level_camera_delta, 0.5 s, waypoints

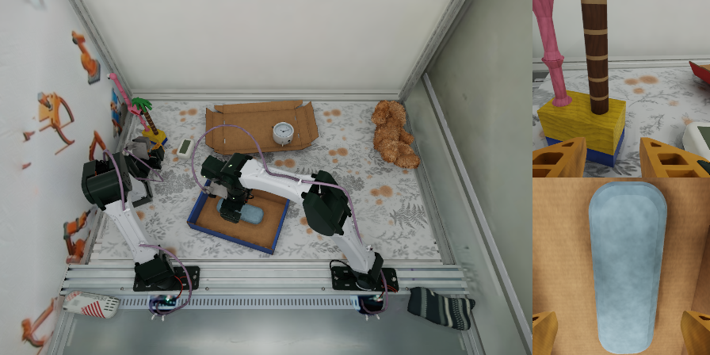R -90 870 397, -6 100 4, 32 -2 95, 79. L -418 881 651, 15 9 98, 99 -2 -15, 34. Camera 946, 0 87 50, 100 0 0

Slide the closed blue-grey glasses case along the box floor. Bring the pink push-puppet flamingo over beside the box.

R513513491495496492501 L491480508510496502499
